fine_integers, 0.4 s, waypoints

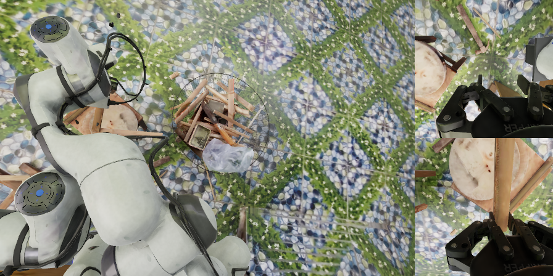R 624 168 372, 2 -4 -100, 14 99 -4, 28. L 280 159 392, -6 -1 -100, -99 12 6, 71. Camera 338 -24 1112, 14 -26 -95, -4 -97 26
62364,16820,37151,2225,31150,-612,2800,28018,15873,39183,20559,-23086,-460,7065

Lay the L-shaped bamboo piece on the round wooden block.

63013,19307,30722,2661,31328,-1,45,24597,26885,48000,18713,-25255,-22,7015
